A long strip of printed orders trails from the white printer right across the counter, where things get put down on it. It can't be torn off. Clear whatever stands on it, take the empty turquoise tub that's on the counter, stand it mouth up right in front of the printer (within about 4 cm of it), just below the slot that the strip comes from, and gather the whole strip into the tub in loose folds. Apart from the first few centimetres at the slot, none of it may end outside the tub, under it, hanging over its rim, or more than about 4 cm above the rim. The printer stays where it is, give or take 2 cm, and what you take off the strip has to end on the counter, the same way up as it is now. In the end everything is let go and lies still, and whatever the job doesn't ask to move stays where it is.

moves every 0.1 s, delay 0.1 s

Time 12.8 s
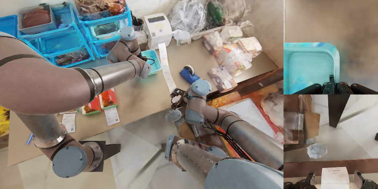C568 R564694306500600500404500471076 L497680376520598506406521474004

R500525500
R501520500
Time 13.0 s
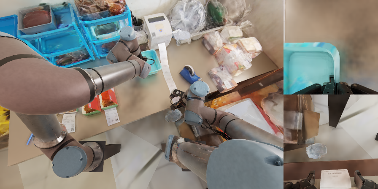C568 R564698306499600500404499471076 L497680376520598506406521474004

R501513500500500500460
R501508500500500500460
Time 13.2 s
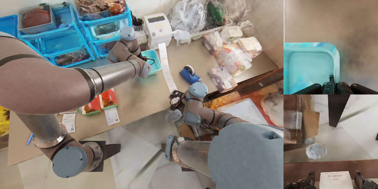C568 R564700306499600500404499471076 L497680376520598506406521474004

R501504500500500500460
R501502500
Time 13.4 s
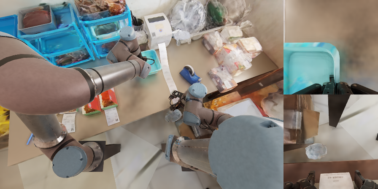C568 R564702306499600500404499471070 L497680376520598506406521474004

R500501500500500500460
R500500500500500500460
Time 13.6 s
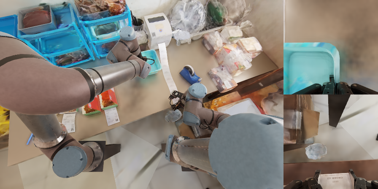C568 R564702306499600500404499471056 L497680376520598506406521474004

R500500500500500500460
R500500500500500500460
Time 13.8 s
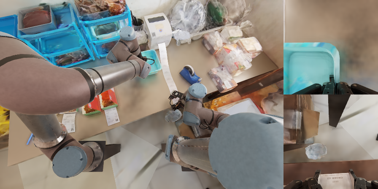C568 R564702306499600500404499471056 L497680376520598506406521474004

R500495500
R500490500
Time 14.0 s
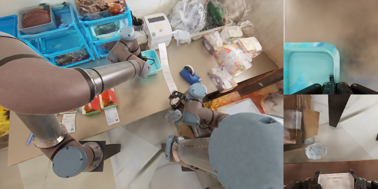C568 R564702306499600500404499471056 L497680376520598506406521474004

R500475500
R501462502
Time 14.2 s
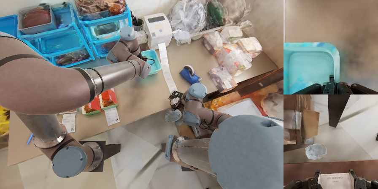C568 R564701306499600499404499471056 L497680376520598506406521474004

R500444504
R500430506
